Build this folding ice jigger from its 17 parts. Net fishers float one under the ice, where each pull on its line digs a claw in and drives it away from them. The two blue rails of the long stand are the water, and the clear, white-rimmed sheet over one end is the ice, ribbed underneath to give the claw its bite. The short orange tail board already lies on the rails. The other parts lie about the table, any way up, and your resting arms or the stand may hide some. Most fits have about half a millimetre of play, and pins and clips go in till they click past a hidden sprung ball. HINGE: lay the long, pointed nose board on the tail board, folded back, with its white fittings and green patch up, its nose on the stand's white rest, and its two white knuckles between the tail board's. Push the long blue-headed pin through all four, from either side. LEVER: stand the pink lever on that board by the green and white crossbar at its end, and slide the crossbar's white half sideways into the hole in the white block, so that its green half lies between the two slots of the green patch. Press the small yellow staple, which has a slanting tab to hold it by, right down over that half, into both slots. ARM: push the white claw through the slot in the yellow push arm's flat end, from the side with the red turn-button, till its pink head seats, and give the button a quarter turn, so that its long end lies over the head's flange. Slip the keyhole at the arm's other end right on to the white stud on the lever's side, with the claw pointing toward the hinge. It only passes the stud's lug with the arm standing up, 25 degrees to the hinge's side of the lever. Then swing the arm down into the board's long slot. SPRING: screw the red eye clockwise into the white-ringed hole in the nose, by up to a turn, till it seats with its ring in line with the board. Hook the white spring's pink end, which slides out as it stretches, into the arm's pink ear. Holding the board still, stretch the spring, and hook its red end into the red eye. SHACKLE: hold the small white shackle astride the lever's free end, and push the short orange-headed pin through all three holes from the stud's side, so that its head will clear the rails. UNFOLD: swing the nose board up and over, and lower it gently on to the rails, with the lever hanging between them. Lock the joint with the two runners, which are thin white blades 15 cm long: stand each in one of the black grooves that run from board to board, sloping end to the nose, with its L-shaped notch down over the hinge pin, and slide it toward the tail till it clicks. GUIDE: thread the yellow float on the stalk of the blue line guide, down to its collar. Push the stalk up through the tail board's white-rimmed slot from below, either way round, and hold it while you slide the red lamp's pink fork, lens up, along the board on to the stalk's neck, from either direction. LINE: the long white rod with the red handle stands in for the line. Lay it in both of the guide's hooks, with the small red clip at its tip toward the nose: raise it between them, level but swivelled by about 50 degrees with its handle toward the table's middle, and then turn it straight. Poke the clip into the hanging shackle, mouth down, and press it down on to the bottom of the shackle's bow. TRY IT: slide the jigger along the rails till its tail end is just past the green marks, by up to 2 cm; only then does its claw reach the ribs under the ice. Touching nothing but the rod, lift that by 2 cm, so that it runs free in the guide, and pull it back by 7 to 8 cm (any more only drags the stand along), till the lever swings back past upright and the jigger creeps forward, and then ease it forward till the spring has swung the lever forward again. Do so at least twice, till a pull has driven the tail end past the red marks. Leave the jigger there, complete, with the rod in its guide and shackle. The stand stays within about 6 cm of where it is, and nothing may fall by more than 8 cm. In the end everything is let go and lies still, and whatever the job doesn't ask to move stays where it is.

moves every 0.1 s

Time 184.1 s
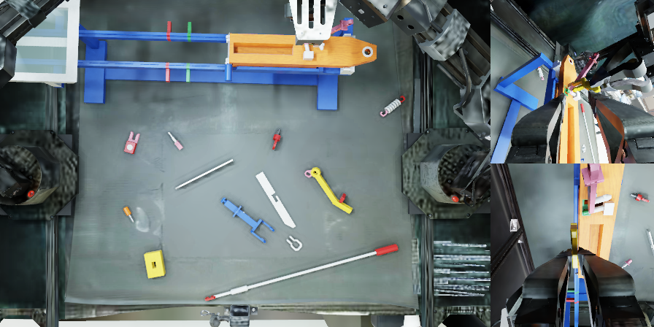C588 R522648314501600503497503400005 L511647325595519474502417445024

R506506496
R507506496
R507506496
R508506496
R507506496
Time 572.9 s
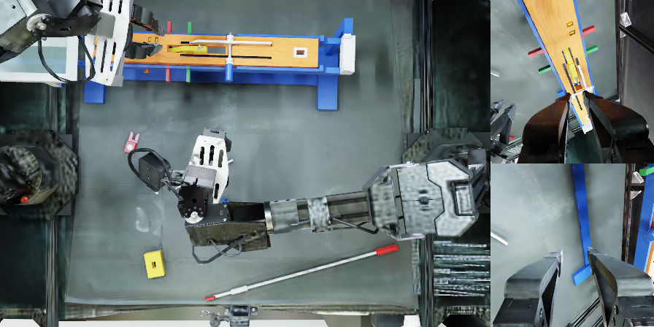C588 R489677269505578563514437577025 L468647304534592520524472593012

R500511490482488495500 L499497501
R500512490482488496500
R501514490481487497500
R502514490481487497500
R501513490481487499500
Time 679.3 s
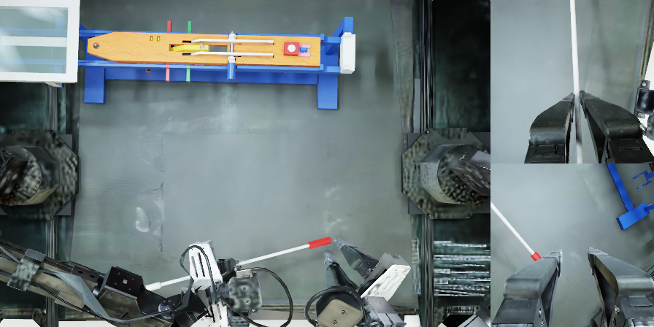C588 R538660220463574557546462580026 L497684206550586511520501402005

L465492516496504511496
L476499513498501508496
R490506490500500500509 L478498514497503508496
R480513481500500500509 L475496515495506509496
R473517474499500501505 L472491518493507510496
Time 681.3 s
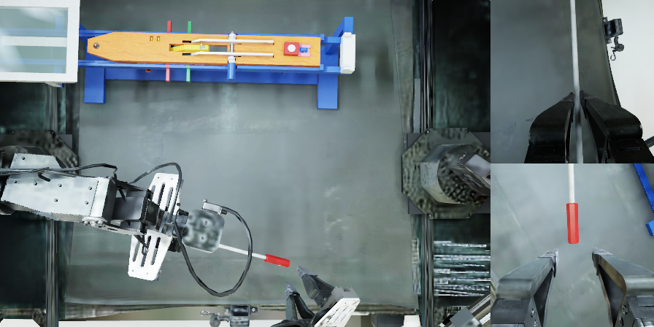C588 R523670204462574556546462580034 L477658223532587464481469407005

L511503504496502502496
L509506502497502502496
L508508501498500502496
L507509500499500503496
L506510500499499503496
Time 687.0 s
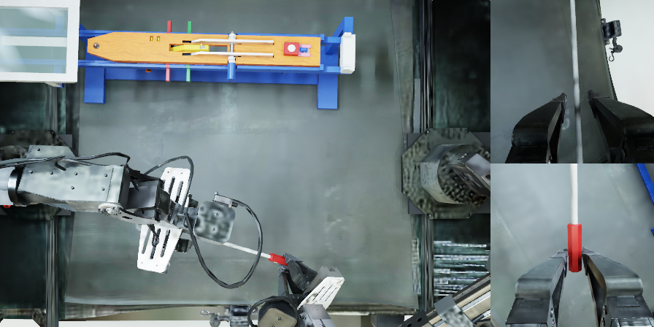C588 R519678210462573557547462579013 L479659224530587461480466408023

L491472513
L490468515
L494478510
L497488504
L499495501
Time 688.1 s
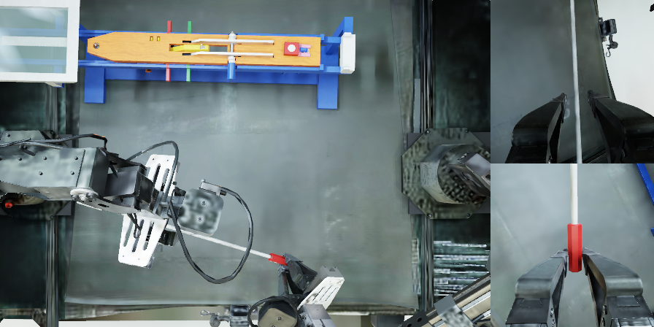C588 R519678210462573557547462579013 L476650229530587461480466408023

hold
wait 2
R512505494498506497490
R525511488495511494490
R526511485495511494490
R529511481495511494490
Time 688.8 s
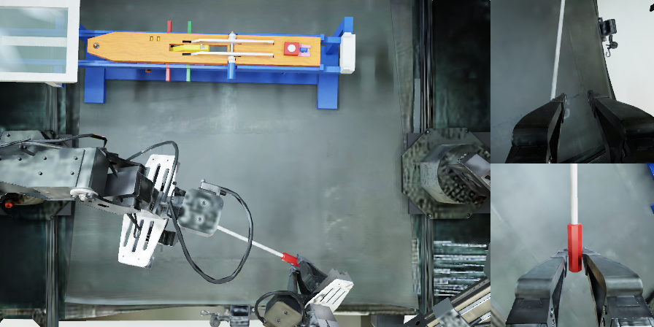C588 R526682209474577558553461575013 L476650229530587461480466408023

R531512479494513493490
R528511481495512493490
R529511480496512493490
R532512480496513492490
R529510481497512493490
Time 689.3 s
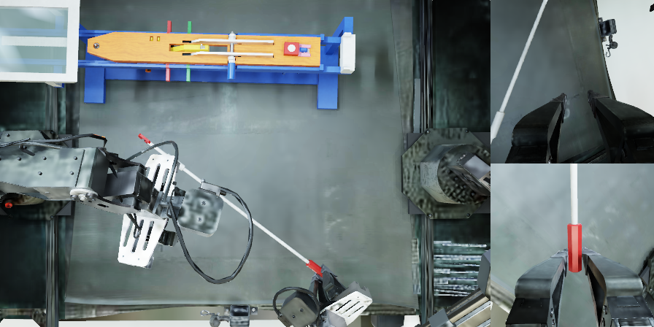C588 R540688202495582557562458566013 L476650229531587461480466408023

R530511481498512492490 L498506507503498505477
R532512480498513491490 L496510514507496510477
R529511481498512492490 L497513516508496511490
R531511481499512492490 L497515518509497512500
R534512480500513491490 L496516519509496513500
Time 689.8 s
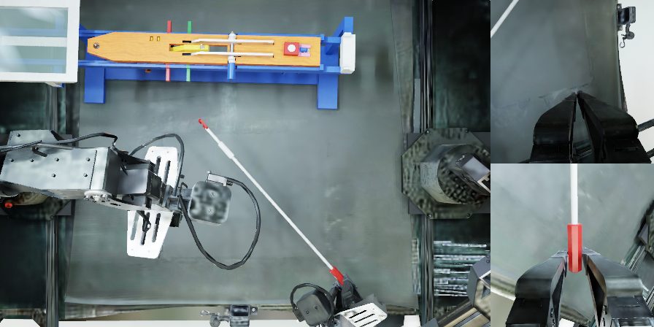C588 R553694196516582555568450554013 L474653234520593470489472405000

R530510481500511492490 L496515518509496512500
R532510480501511491490 L496515518509496512500
R534512479502513490490 L496515519510496512500
R531510481502512491490 L496514518509496511500
R533511481503511490490 L496514518510496511500
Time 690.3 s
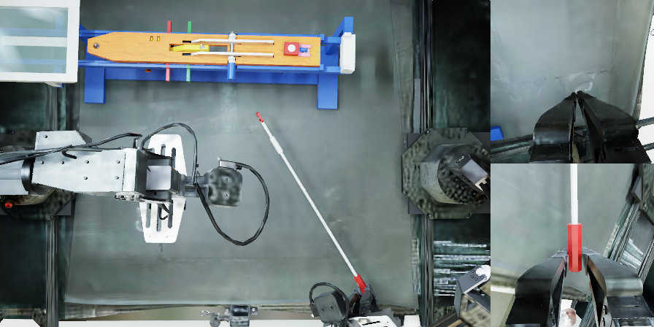C588 R566700189537576553569439539013 L472658242506598484499484401000

R534512480504512490490 L495515520511496513500
R532510482504511491490 L495513517510496512500
R520507502503508492490 L495515519511496512500
R509505522502507493490 L494517522513495514500
R503504523502506495490 L495512516510497510500
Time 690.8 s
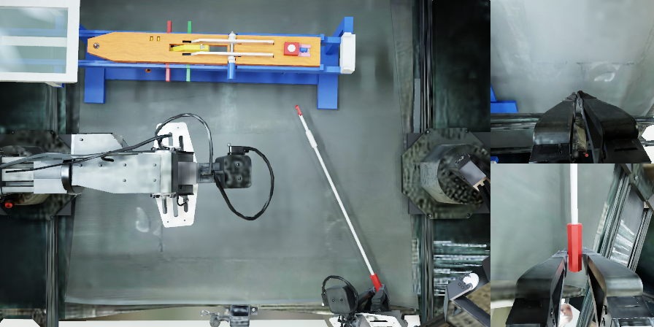C588 R575705190552568551565429528013 L470664250488599499508500400000

R500499513501505498490 L495513517512497511500
R501495503 L494515520514496513500
R503494499 L493517524517495514500
R503494499 L493517524517495514500
R503495500 L492518524518495514500
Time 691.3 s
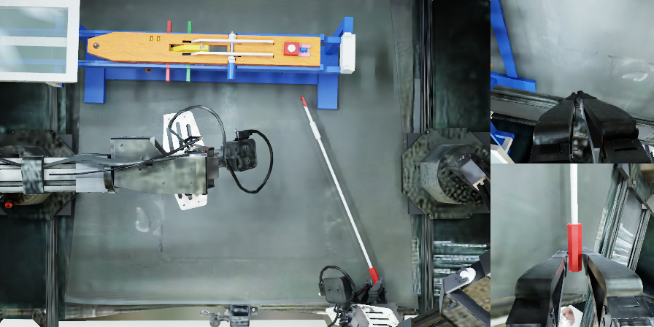C588 R575705192554567550565429525013 L468670261469594517514522403000

R502496500 L493517525519496514500
R502497499 L493517525520496514500
R501498499 L493516525520497513500
L493515525520497512500
L492516524521497512500
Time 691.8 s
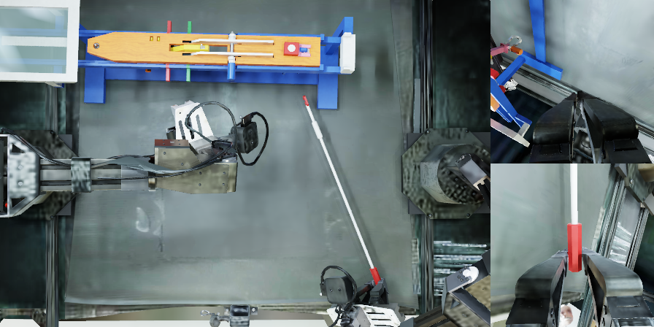C588 R575704192555567550565429525013 L465678272451579537514550414000

L491516525521498513500
L490517526522498513500
L489517526522499512500
L489516527523499512500
L490513526522499510500
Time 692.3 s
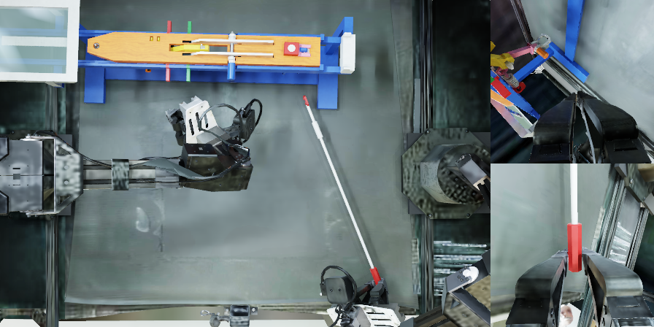C588 R575704192555567550565428525013 L463685282439556556507574433000

L490512524519500509500
L491509520516500508500
L493505514511500506500
L493503511510500505500
L493503510509500504500
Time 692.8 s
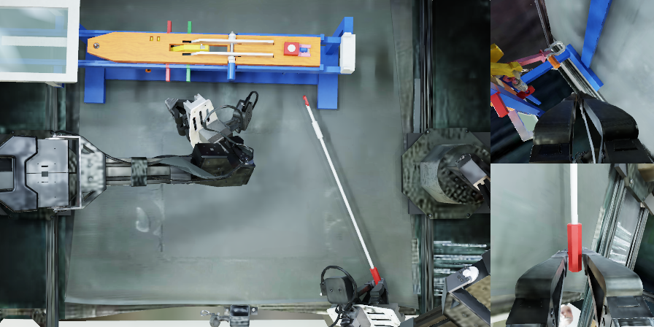C588 R575704192555567550565428525013 L461689289436541564501585447000

L493503511509500504500
L493502510509500504500
L493502510509500504500
L493502509509500504500
L494502509508500504500
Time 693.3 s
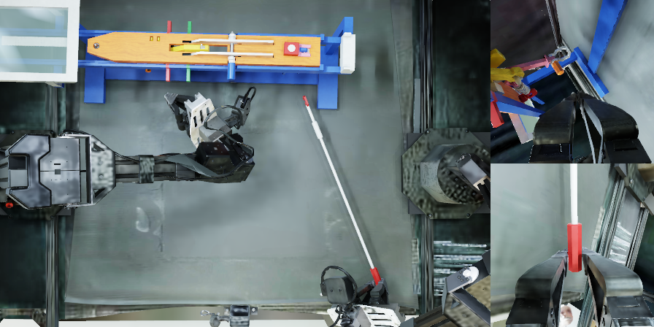C588 R575704192555567550565428525013 L460691292435533568498589455000

L495500506506501503500
L495499504504500503500
L495498503503500502500
L495498502503500502500
L495497502503500502500
L495497502503500502500
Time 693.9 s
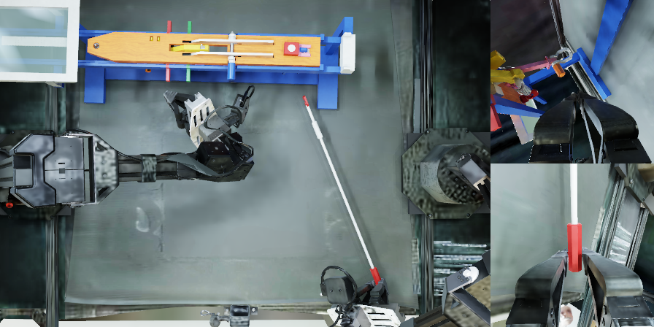C588 R575704192554567550565429525013 L460692293434530569496590457000

L496497502
L498498501
hold
hold
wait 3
R494500514
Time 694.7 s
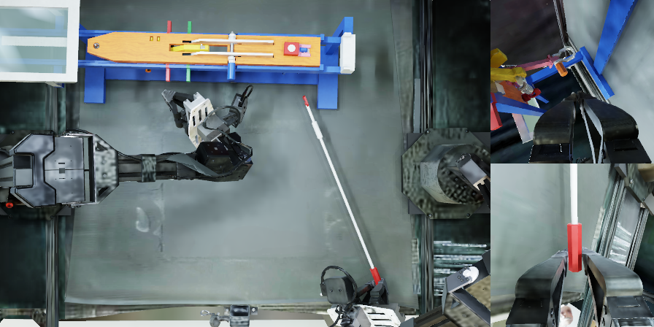C588 R575704192554567550565429525013 L459691293434528570495591459000

R489501528
R489500526500499500490
R486499530
R486499534
R488500527
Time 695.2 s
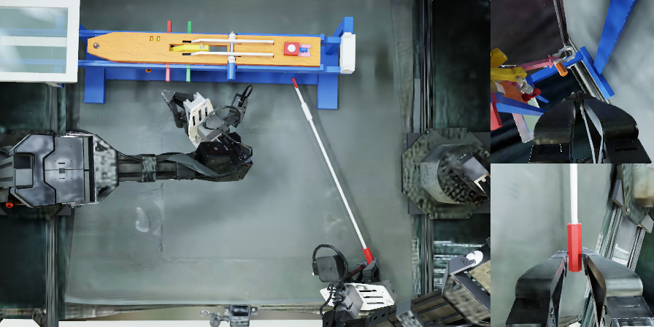C588 R571704204554567551565428526013 L459691293434528570495591459000

R487500529
R487500534
R489500527
R487500529
R487501533
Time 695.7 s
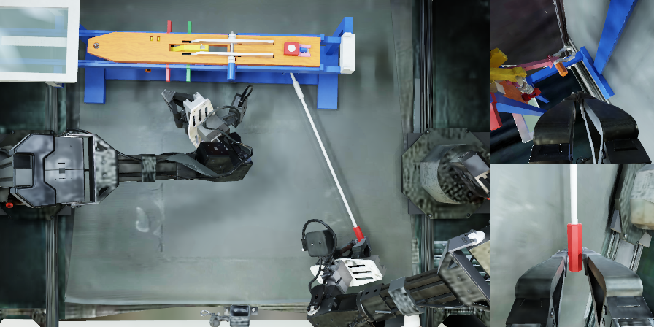C588 R566704216554567551565428526013 L459691293434528570495591459000

R490500527
R489500527
R490500525
R490500525
R492500520
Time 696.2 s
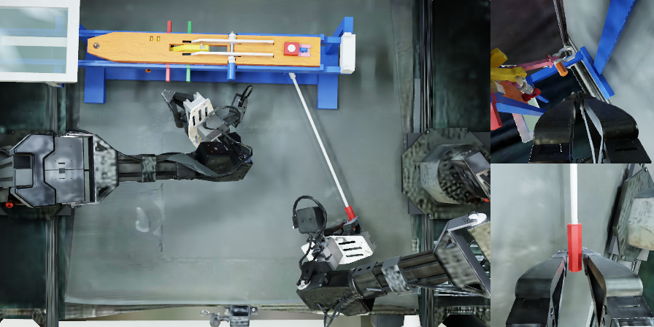C588 R561704226554567551565428526013 L459691293434528570495591459000

R493500517
R494501514
R495501513
R495500512
R496500511
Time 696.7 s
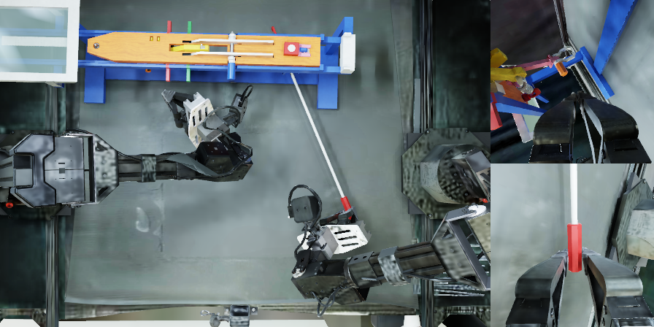C588 R559704231554567551565428526013 L459691293434528570495591459000

R496501511
R496500512
R497500510
R498500506
R499501504
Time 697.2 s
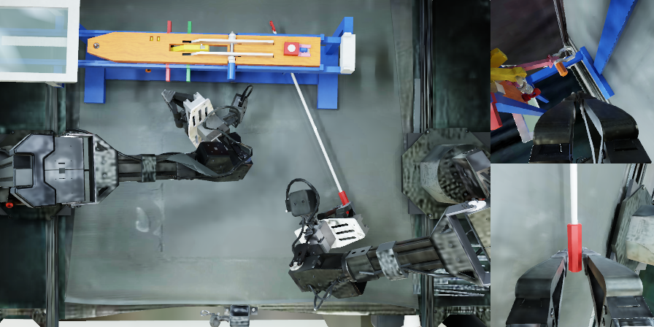C588 R558704234554567551565429526013 L459691293434528570495591459000

R500501503
R499501503
R499500503
R499500503
R500500502
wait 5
R499494500500500501490
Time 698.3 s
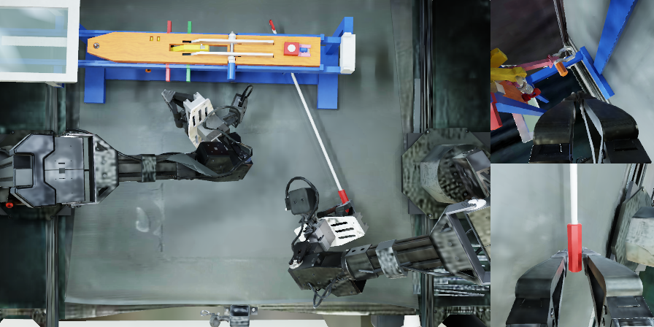C588 R558704234554567551565428526013 L459691293434528570495591459000

R499488500
R499484500500500502490
R499483500
R499482500
R499482499
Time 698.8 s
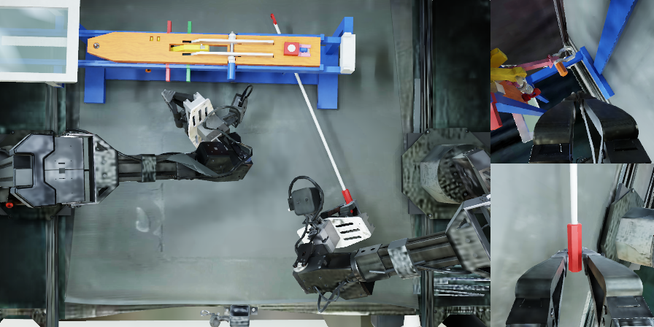C588 R558698235553568551566429526013 L459691293434528570495591459000

R504488511499495501490
R510494522499491501490
R516499531500488501490
R518501534501488500490
R519501535501488500490
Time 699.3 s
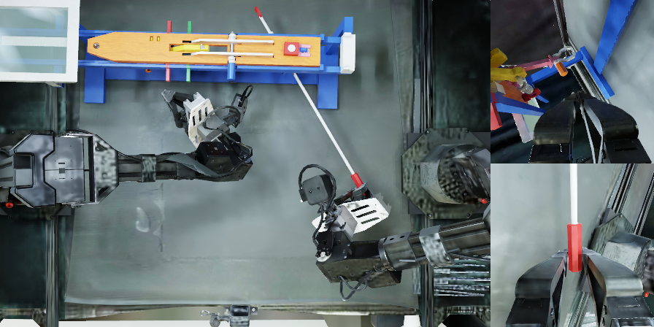C588 R564695246544569558562430537013 L459691293434528570495591459000

R519501534501487500490
R514501538500487500490
R511502540500486499490
R505502528501491500490
R505502528501490500490
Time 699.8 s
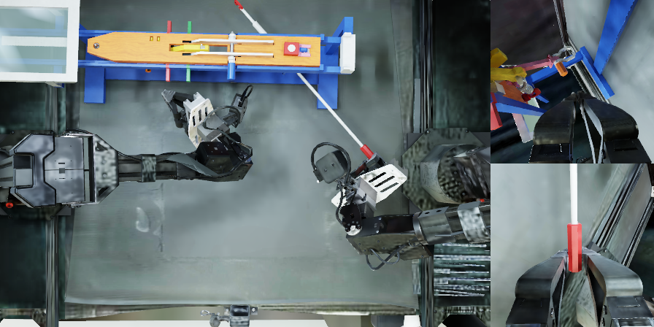C588 R569694261532570564554431548013 L459691293434528570495591459000

R506502533501488499490
R505502526501491499490
R503502528501490499490
R501502533501485499490
R500502529501488499490
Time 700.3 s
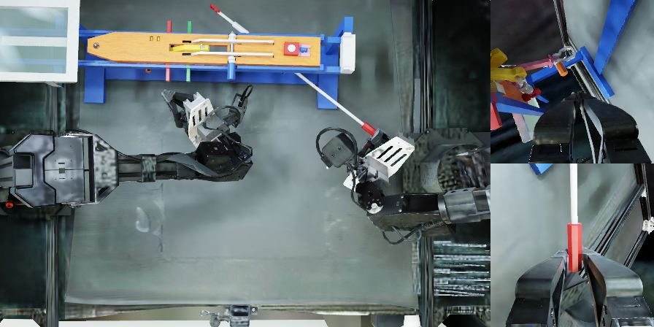C588 R570694274519569569544431557013 L459691293434528570495591459000

R501502531501487499490
R500503534501484499490
R501503529501487499490
R498503526500488499490
R495503523500487499490
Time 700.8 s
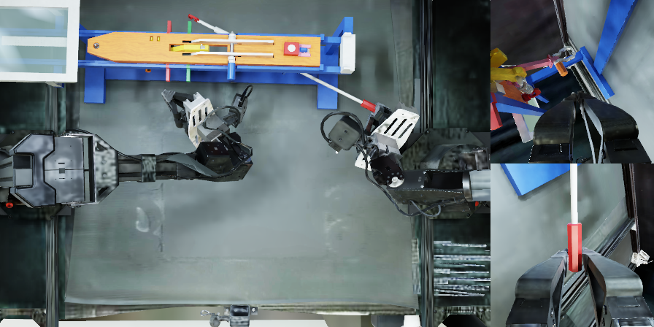C588 R570694285506569572533430564013 L459691293434528570495591459000

R496503522500488499490
R497503514501493499490
R497503511501494498490
R497504510500494498490
R497504511499494499490
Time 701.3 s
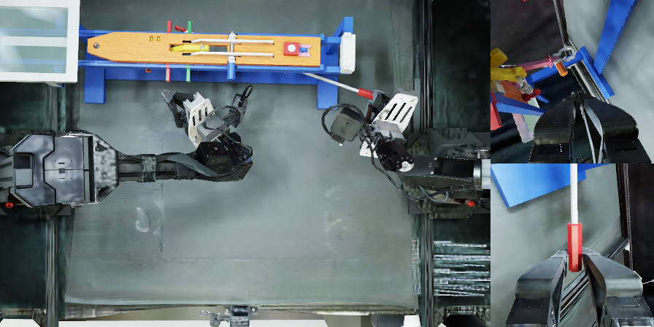C588 R569694293496569572524430568013 L459691293434528570495591459000

R498503510500495499490
R498503508500495499490
R498504508500495498490
R498504509499495498490
R498504507499497498490
